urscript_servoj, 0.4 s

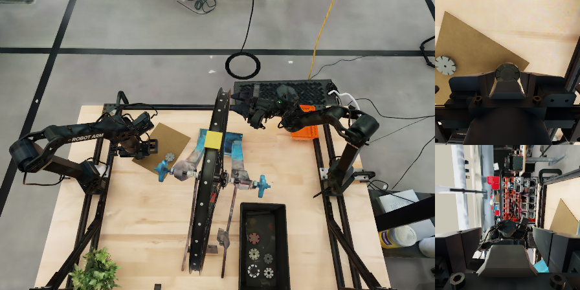R joints -46 103 44 62 -38 -89, 263 -65 213, 15 99 0, 0 0 -100, 66. L joints 41 78 38 -48 -1 -53, 125 303 40, 3 -2 -100, -6 100 -3, 40. Camera -290 -5 1033, 42 0 -91, 0 -100 1
servoj([-0.8081, 1.8024, 0.7611, 1.0754, -0.6615, -1.5465]) # right
rq_move(44) # right
servoj([0.7215, 1.3692, 0.6662, -0.8326, -0.0209, -0.9326]) # left
rq_move(128) # left

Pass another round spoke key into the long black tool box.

servoj([0.7379, 1.1355, 0.7047, -0.6317, 0.0537, -0.5417]) # left
rq_move(255) # left
